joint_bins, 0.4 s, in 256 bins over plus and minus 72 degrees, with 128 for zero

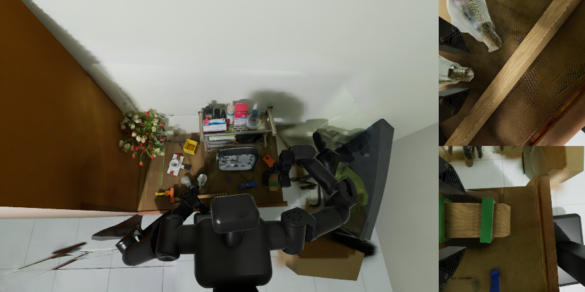R joints -41 -66 56 -98 23 -58 82, 289 -312 86, -18 3 -98, 10 100 1, 72. L joints 20 50 -33 -136 -91 6 -78, 257 212 25, 40 13 -91, -61 77 -16, 49. Camera 72 40 1344, 33 -1 -94, -4 -100 0

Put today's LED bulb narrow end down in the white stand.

128 128 128 128 128 128 128 180 129 129 129 124 128 128 125 125
